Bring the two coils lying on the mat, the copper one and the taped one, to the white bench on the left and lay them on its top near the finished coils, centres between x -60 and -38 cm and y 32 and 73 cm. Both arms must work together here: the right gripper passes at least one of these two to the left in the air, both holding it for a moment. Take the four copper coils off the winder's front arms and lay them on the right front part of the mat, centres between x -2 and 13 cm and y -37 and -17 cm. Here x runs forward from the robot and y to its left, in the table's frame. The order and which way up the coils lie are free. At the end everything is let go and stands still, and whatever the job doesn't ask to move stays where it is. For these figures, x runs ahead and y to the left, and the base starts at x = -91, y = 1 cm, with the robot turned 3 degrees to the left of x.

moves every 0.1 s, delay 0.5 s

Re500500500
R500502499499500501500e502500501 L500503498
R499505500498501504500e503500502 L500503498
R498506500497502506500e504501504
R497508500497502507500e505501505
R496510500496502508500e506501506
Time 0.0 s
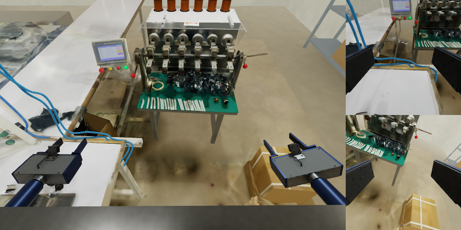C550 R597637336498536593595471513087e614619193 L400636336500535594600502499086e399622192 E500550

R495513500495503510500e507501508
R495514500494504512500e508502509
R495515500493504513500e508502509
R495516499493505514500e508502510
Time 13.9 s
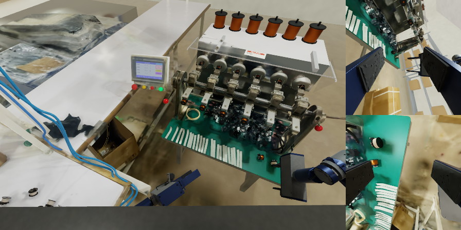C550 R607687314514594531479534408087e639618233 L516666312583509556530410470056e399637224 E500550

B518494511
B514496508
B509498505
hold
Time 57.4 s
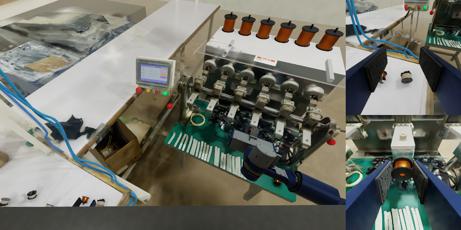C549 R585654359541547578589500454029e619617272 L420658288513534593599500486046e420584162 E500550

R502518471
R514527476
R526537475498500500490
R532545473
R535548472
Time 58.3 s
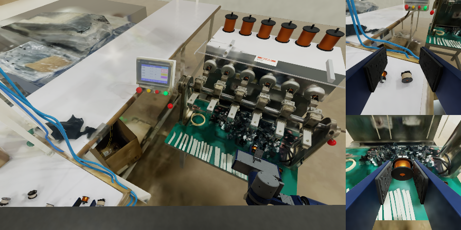C549 R591671338541548578588501453029e626620259 L420658288513534593599500486046e419584162 E500550

R514532493499500500490
R509529500
R506529502
R503522503
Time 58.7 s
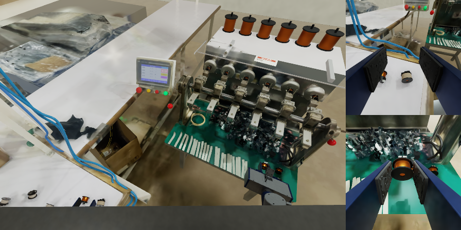C549 R604691328540550577589501453029e633618251 L420658288513534593599500486046e419584162 E500550

R501515503
R500507502500500500520
R500502501500500500520
R500500500500500500508
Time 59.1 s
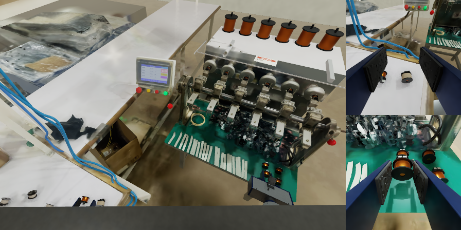C549 R609702327540550576588500453029e631620248 L420658288513534593599500486046e419584162 E500550

hold
hold
hold
R498494497
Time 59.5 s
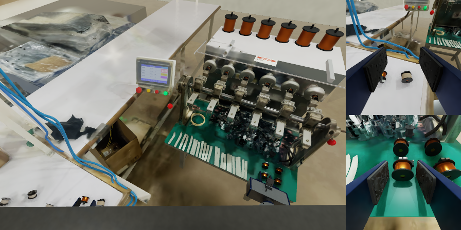C549 R610708327540550576588500453048e628622248 L420658288513534593599500486046e419584162 E500550

R496488493
R493474485
R491463479
R491466480
R492470482
R495479487
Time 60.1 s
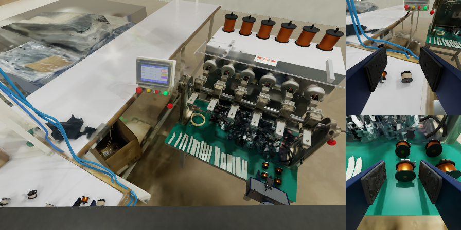C549 R609705327540550577588501453048e630621247 L420658288513534593599500486046e419584162 E500550

R497487492
R500494497
hold
hold
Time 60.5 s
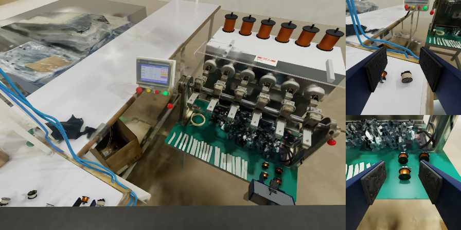C549 R605692320540550577588501453048e634619245 L420658288513534593599500486046e419584162 E500550

hold
hold
hold
hold
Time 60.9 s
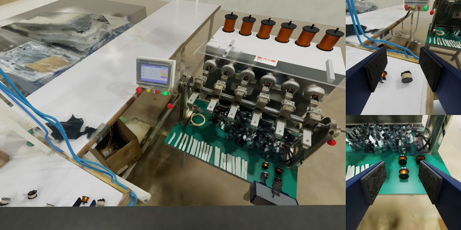C549 R604688317540550577588501453048e636618244 L420658288513534593599500486046e419584162 E500550

hold
hold
hold
hold
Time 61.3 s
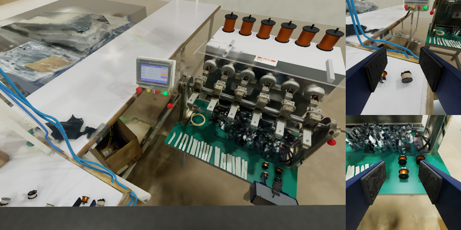C549 R604688317540550577588501453048e636618244 L420658288513534593599500486046e419584162 E500550

hold
hold
hold
hold
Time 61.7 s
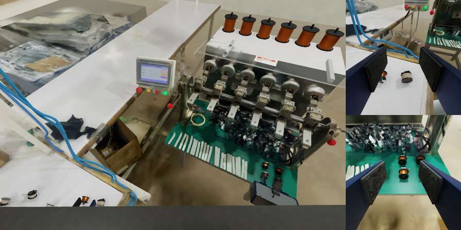C549 R604688317540550577588501453048e636618244 L420658288513534593599500486047e419584162 E500550

done
